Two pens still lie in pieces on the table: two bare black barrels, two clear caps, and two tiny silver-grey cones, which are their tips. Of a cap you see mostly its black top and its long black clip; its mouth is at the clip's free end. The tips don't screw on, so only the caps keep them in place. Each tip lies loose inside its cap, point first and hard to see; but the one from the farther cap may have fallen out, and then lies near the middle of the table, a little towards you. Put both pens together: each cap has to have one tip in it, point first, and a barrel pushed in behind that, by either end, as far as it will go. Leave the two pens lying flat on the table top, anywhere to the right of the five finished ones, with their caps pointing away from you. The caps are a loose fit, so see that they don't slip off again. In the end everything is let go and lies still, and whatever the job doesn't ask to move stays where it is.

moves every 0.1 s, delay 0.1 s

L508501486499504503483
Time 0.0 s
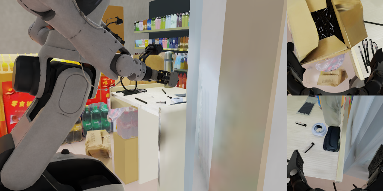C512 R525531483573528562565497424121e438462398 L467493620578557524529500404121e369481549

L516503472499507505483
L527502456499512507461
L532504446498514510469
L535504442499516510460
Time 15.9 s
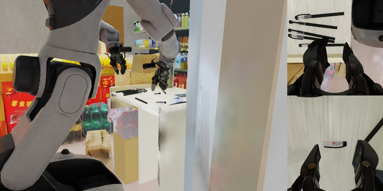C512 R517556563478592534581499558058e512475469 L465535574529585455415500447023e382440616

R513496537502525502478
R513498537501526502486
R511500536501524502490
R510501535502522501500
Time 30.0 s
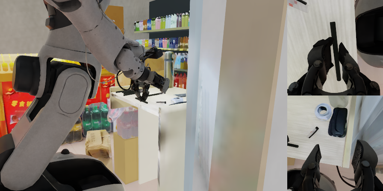C512 R519538483565547559568500426059e455458389 L497562519517591463409501458008e426477585

hold
hold
hold
L499495499502496501493
L499490498504493502493
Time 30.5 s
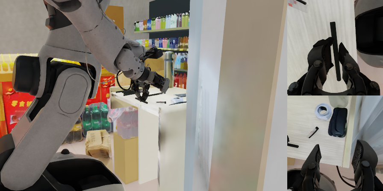C512 R519538483565547559568500426059e455458389 L497562519517591463409500458008e426477585

L500487492505487504493
L502486490506481505493
L502489486504477505493
L503494485504474505493
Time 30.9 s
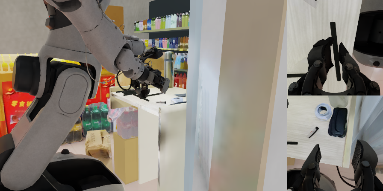C512 R519538483565547559568500426059e455458389 L497559519518595475419500441008e426479581

L503496485503473506493
L503496484502474506493
L503497488502477506493
L502498488501480505493
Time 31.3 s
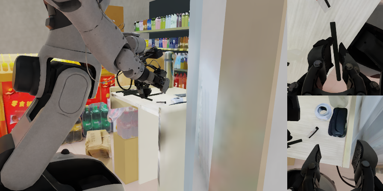C512 R519538483565547559568500426059e455458389 L499557513517598489453498412008e428483569

L502500493500487503493
L501501495500494502493
L501501499500497501493
hold
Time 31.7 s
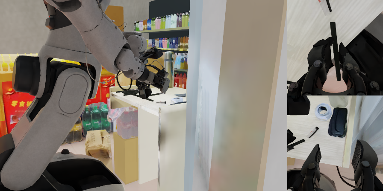C512 R519538483565547559568500426059e455458389 L500557511514599493468498405008e429483563

hold
hold
L501503500
L502507501500499500493
L502507501
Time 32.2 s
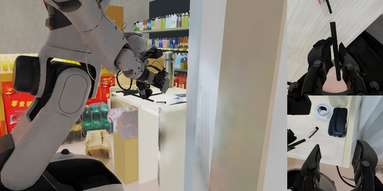C512 R519538483565547559568500426059e455458389 L500558511515599493469498405008e429483563

L503505500
L504502499
L504501500
L504500501e508496505
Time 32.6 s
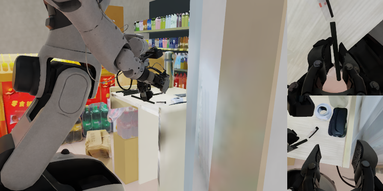C512 R519538483565547559568500426059e455458389 L501560511514599493470497405008e430483562

L504500501e508495507
L504499504
L502499504501499499493
L502499503500498499493
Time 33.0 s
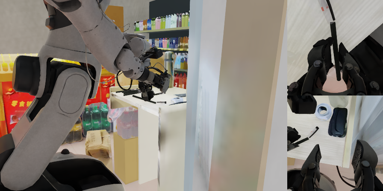C512 R519538483565547559568500426059e455458389 L503560511515599493470497405008e432482563

L502499501500497499493
L501500499500495498493
L502500498499494497493
L501500496499493496493e496501502
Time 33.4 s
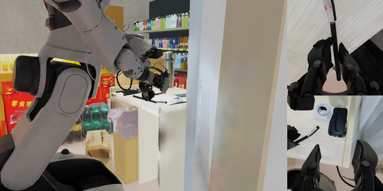C512 R519538483565547559568500426059e455458389 L504560512517598494476498403008e431483563

L502500497500492495493e496502501
L502501496500493495493
L503502496499493495493
L504502496499495495493
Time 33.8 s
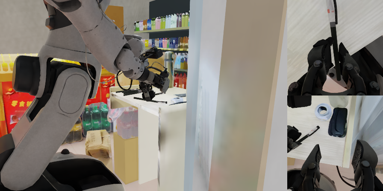C512 R519538483565547559568500426059e455458389 L505560510525597495487499401008e429484562

L505502497500495494493
L507502498500496494493
L507502497500498495493
L509502499500498496493
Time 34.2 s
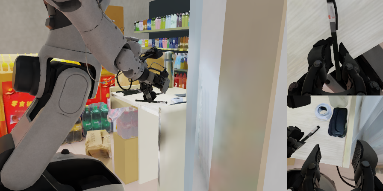C512 R519538483565547559568500426059e455458389 L507561510533594497493499400008e427485561

L509502499500498497493
L508502500
L507501500500500499493
L504500500
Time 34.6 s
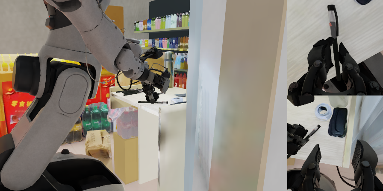C512 R519538483565547559568500426059e455458389 L511562509537593498495499400008e427485559

hold
hold
hold
L499493503500499496493
L498487506501497493493
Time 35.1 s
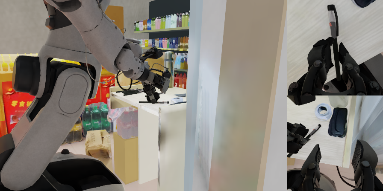C512 R519538483565547559568500426059e455458389 L512561510539592498496500400008e427485559

L491488514501493494493
L487489521500489494493
L482495534500482497493
L479501541500477500493e462508493
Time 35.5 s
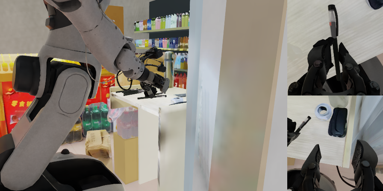C512 R519538483565547559568500426059e455458389 L510556515546589503506501400008e420486563

L481504539499479501493e464508484
L480508533498480503493
L491511523499488503493
L501512511498496503493e496502483
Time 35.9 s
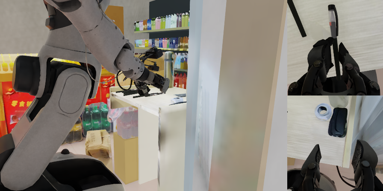C512 R519538483565547559568500426059e455458389 L502558532542589517538501407008e408489559

L504510505498498503493e499502479
L503508503498498503493
L505505503
L506502504
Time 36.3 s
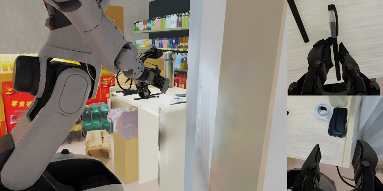C512 R519538483565547559568500426059e455458389 L504562535538591516540500408008e408489554

L505501503e500500487
L504501502e498501484
L500502500
hold
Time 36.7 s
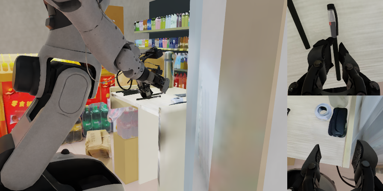C512 R519538483565547559568500426059e455458389 L506562536538591517540500408008e408489551

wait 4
L501501501
L502501501499500502493
L503501502
L504501503e501500493
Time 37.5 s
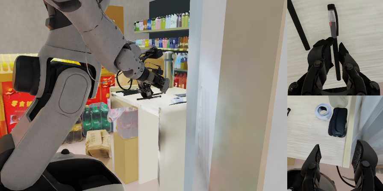C512 R519538483565547559568500426059e455458389 L507562536537592516540500408008e409489551

L502501502e499500491
L500501500
L501501500
hold
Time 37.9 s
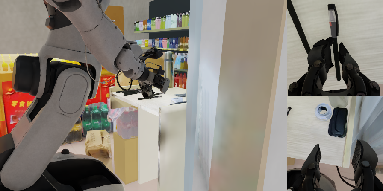C512 R519538483565547559568500426059e455458389 L508562537537592516540500408008e410489549

hold
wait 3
L500501501500500500514
L500500501500500500513
L500493500500500500510
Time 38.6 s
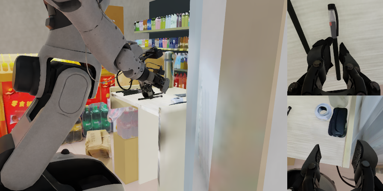C512 R519538483565547559568500426059e455458389 L508562537537592516540500408014e410489549

L499486500
L503473509503504493515
L504465517505507487515e472501511
L503464524506509483528e463500516
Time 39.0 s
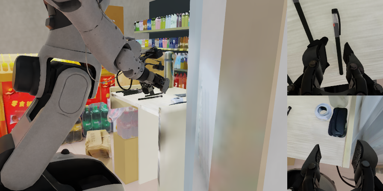C512 R519538483565547559568500426059e455458389 L509555540542589516536500407029e406489552

L502466527506510481521
L500476522504508486518
L499485514502504492509
L501492506501502496500
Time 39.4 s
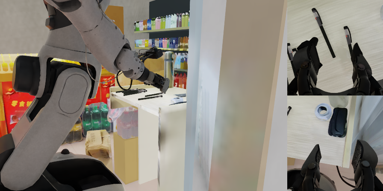C512 R519538483565547559568500426059e455458389 L510544548562577516525500403055e394489559

L500496501
L500498499
L501498499
hold
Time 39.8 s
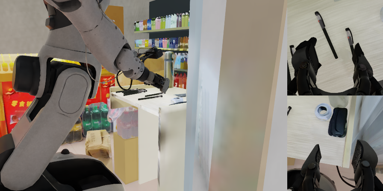C512 R519538483565547559568500426059e455458389 L510542550564575516523500403060e393488560

hold
hold
hold
hold
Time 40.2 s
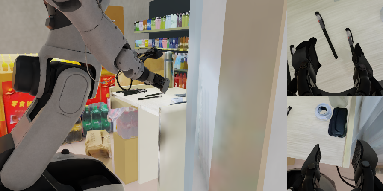C512 R519538483565547559568500426059e455458389 L510542550564575516523500403060e393488560

hold
hold
hold
hold
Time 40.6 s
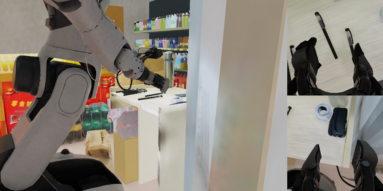C512 R519538483565547559568500426059e455458389 L510542550565575516523500403060e393488560

hold
hold
hold
hold
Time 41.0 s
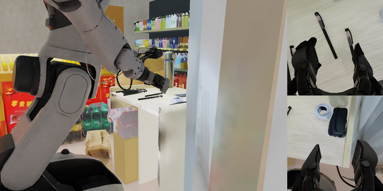C512 R519538483565547559568500426059e455458389 L510542550565575515523500403060e393488560

done
